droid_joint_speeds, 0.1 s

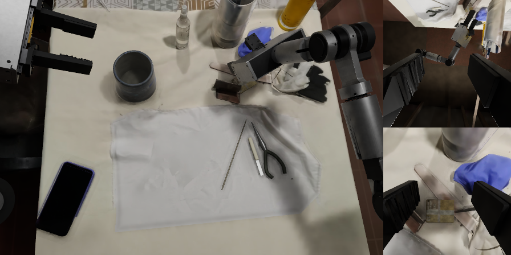R joints 157 -91 -72 -41 4 77 -17, 643 -158 66, 41 18 -89, 49 -87 5, 66. L joints 3 94 -147 -61 -33 125 -122, 530 166 334, -8 -92 -38, 100 -6 -6, 56. Camera 265 49 770, 28 -8 -96, -7 -100 6

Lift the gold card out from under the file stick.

[-0.01, 0.00, 0.00, 0.03, 0.00, 0.00, 0.00, 0.08, -0.01, -0.01, -0.02, 0.04, -0.02, 0.02, 0.00, 0.21]
